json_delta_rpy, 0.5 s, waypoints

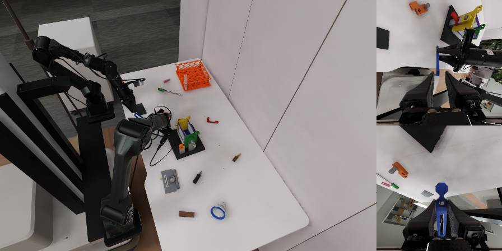R 207 115 69, -21 64 -74, -76 -58 -28, 25. L 157 167 143, 26 -58 -77, 31 -71 63, 24. Camera 134 -627 959, 22 58 -78, 93 -36 0

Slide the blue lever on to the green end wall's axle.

{"right": {"position": {"x": -0.1, "y": 0.0, "z": 0.0}, "grip": 0.00}, "left": {"position": {"x": 13.9, "y": -14.7, "z": -29.1}, "rotation": {"roll": 0.8, "pitch": -0.3, "yaw": 0.1}}}
